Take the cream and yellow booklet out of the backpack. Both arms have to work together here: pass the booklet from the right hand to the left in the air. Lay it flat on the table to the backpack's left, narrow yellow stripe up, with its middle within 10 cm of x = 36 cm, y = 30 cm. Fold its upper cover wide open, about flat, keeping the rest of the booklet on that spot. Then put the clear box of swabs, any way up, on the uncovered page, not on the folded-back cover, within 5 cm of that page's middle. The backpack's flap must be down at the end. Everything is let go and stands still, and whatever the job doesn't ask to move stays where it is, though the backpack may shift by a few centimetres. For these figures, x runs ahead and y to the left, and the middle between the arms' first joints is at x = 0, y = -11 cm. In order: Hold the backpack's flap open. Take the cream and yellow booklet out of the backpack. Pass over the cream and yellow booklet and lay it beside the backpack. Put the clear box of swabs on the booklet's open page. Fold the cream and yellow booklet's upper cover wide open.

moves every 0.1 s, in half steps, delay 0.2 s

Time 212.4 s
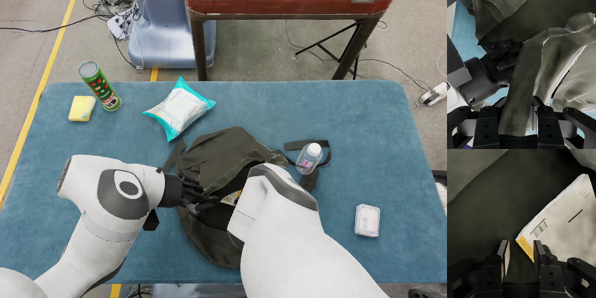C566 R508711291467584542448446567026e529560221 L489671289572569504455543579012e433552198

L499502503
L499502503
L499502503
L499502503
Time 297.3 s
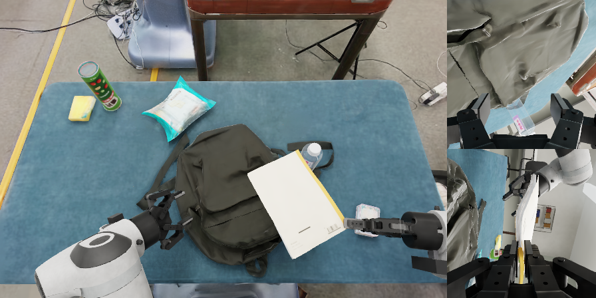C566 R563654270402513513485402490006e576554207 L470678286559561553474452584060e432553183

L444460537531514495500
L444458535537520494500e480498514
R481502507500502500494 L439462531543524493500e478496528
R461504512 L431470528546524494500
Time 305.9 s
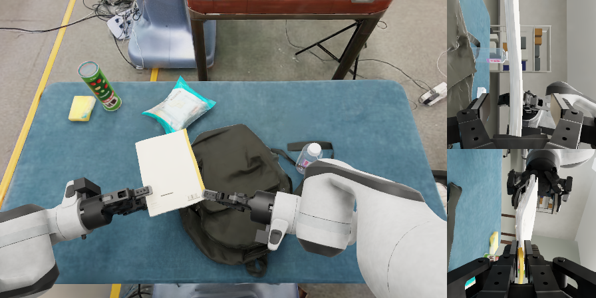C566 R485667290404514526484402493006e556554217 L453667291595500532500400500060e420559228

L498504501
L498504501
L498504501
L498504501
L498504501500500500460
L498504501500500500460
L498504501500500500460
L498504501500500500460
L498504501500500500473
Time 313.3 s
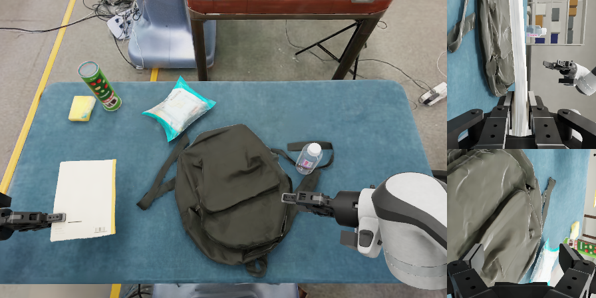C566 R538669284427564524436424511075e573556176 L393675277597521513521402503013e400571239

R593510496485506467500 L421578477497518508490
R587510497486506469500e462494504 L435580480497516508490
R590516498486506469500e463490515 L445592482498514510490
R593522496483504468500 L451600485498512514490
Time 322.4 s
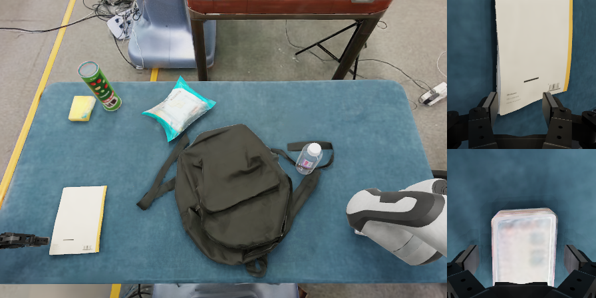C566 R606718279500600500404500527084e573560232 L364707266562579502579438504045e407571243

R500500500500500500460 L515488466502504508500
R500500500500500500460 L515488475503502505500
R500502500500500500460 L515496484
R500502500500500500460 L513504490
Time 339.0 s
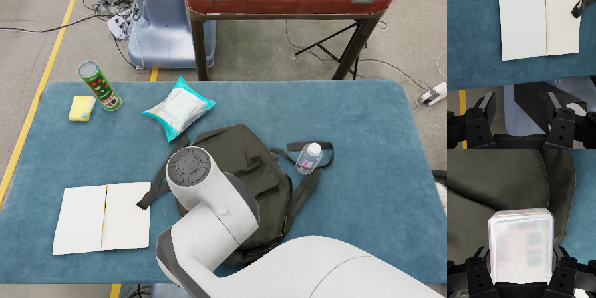C566 R482685285501600500435500424053e544554213 L349649257541591501591459502050e418553192

R410510500497490499490
R402510502498490501490
R418508499498492501490
R413508499498492501490
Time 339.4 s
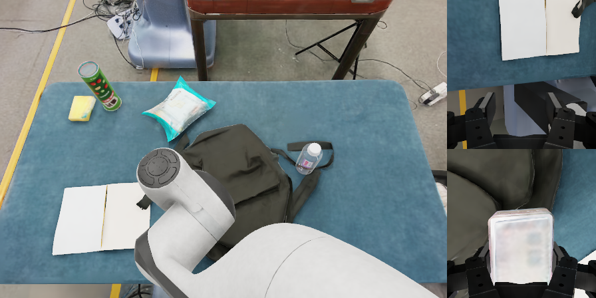C566 R470686285501600500439500420053e540556218 L349649257541591501591459502050e418553192

R411506500500492500490
R401506500500490500490
R416504500498492501490
R411506498498492501490
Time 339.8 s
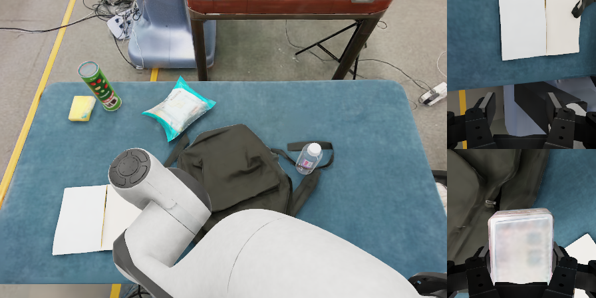C566 R458687285501600500444500417053e535559224 L349649257541591501591459502050e418553192

R409506499498492501490
R399506501500490500490
R415504498498492501490
R411504498498492501490
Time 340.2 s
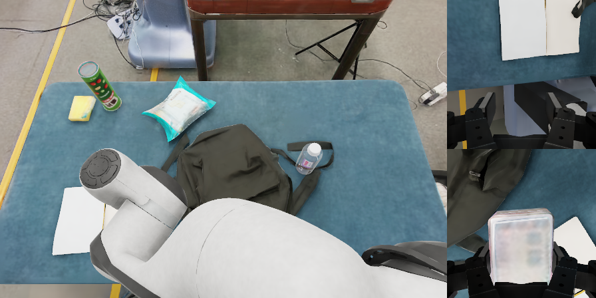C566 R447687286501600500449500414053e530562229 L349649257541591501591459502050e418553192

R407506499498492501490
R396504500500490500490
R411504498500492500490
R406504498498492501490
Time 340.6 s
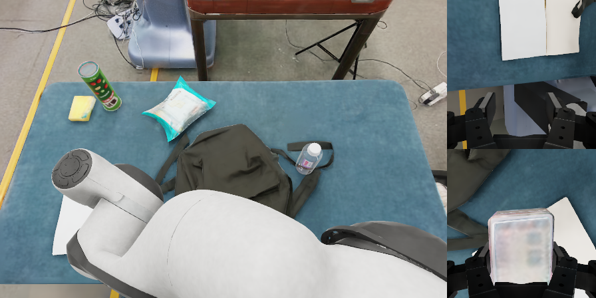C566 R435688286501600500454500411053e524567233 L349649257541591501591459502050e418553192

R404504498498490501490
R396502500498490501490
R411502500501492502490
R407502499501490502490
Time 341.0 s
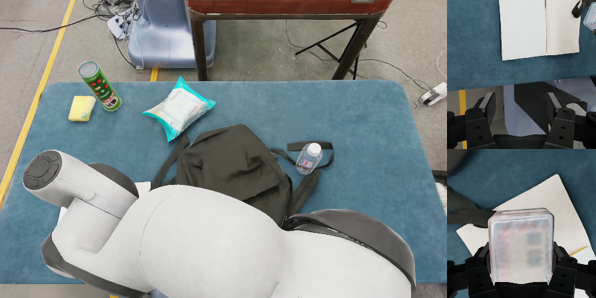C566 R423689286501600499459500409053e518573237 L349649257541591501591459502050e418553192

R402504499501488502490
R394502501498488501490
R410500500499490503490
R406508502499488503490
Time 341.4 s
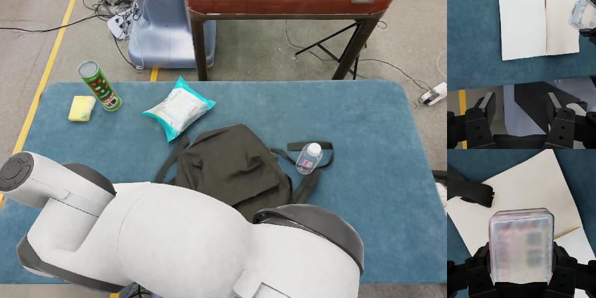C566 R412690285501600500463500407053e511580240 L349649257541591501591459502050e418553192

R402514504501486502490
R404514503501486502490
R403532501499486503490
R405548500499486503490
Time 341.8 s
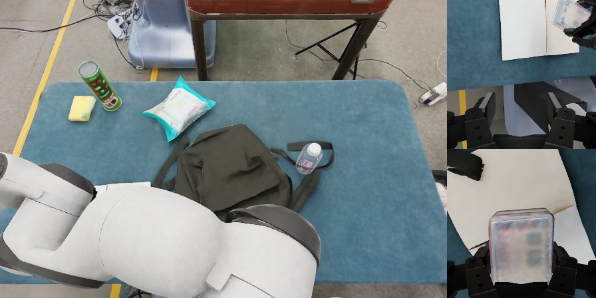C566 R400691285502600499467500406053e504589241 L349649257541591501591459502050e418553192

R426542502499488503490
R439554502499492503490
R451556503502494504490
R459554502502494504490
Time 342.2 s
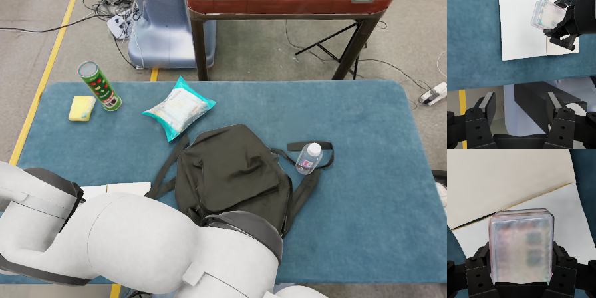C566 R390699285502600499471500404053e496601242 L349649257541591501591459502050e418553192

R465534501502494504490
R466526498500494504490
R467520500501494506490
R471516498501494506490
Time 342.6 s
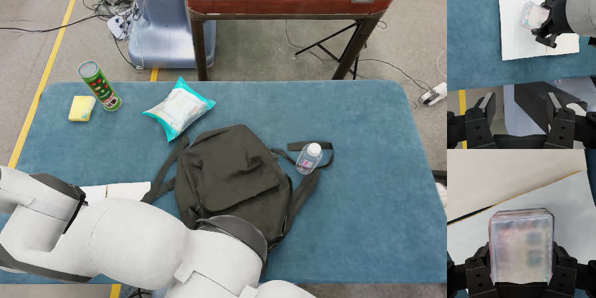C566 R387708286503600499471500404053e492610242 L349649257541591501591459502050e418553192

R472514498503496505490
R474512497503496505490
R474510497503496505490
R474506497501496506490
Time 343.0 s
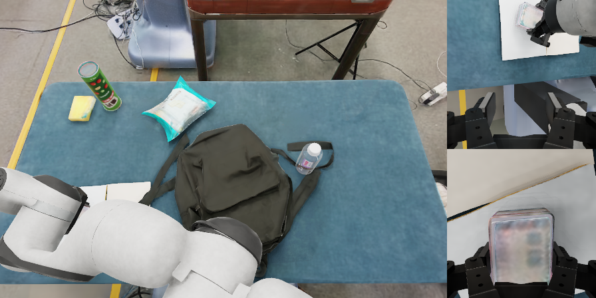C566 R387712286503600499471500404053e491614242 L349649257541591501591459502050e418553192

R473506499501496506490
R475508498501496506490
R475508498501496506490
R477508498501496506490
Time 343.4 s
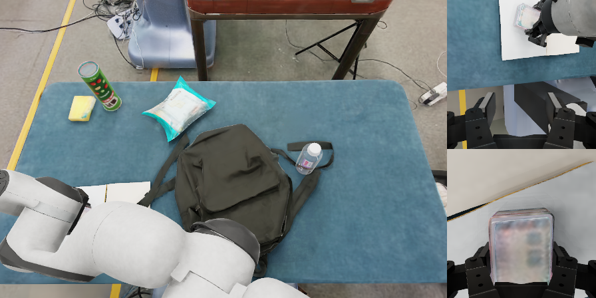C566 R386715286503600499471500404053e490616241 L349649257541591501591459502050e418553192

R479508497501496506490
R479506497501496506490
R479506497501496506490
R479506497501496506490
R479506497501496506490
R480506496501496506490
R482506495500496504490
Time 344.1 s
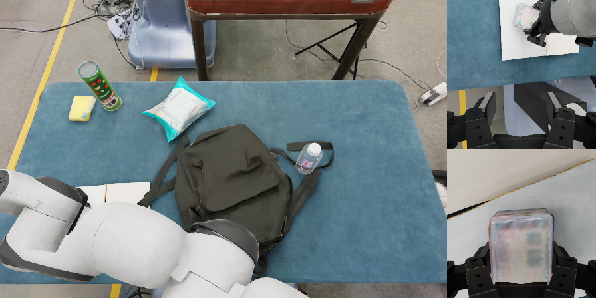C566 R386715286503600499472500404053e490617241 L349649257541591501591459502050e418553192

R489506494
R493504494
R495504494
R497504493
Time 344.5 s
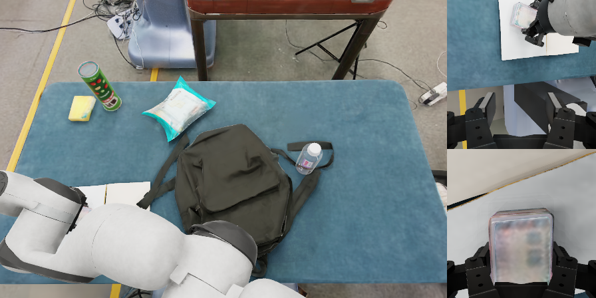C566 R384715286501600500474501404053e489618241 L349649257541591501591459502050e418553192

R497504493
R497504493
R499504494
R499504494
R499504494
R499504494
R499504494
R499504494
R499504494498502501527
R499504494498502501527
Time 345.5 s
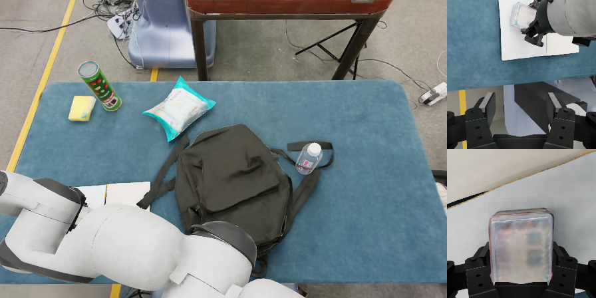C566 R383715286501600500474501403053e489619241 L349649257541591501591459502050e418553192

R499504494498502501527
R499502494498502501521
R502492499498502501507
R504482503
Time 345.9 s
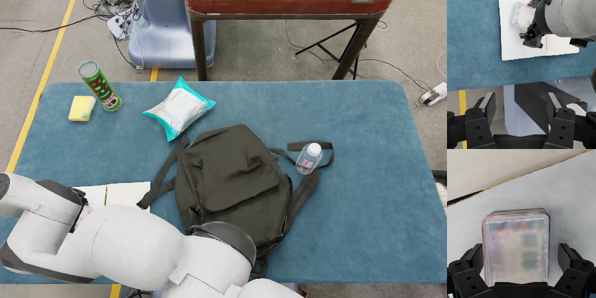C566 R383717285501600500474500403076e489619241 L349649257541591501591459502050e418553192

R502480504
R505482502
R507488501
R508492498
